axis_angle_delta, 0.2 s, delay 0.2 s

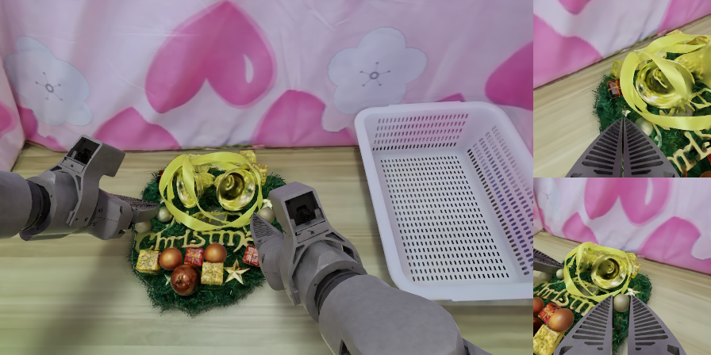R 560 112 78, 64 37 -67, 48 -88 -3, 26. L 585 331 29, 45 -18 -88, -37 -93 0, 0. Camera 324 72 563, 54 8 -84, 9 -100 -4

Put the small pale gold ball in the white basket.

right position: 1.3 -5.1 3.9; rotation: 0.49 -0.41 -0.77 9.6; gripper: 2.3
left rotation: 0.16 -0.71 0.68 0.1
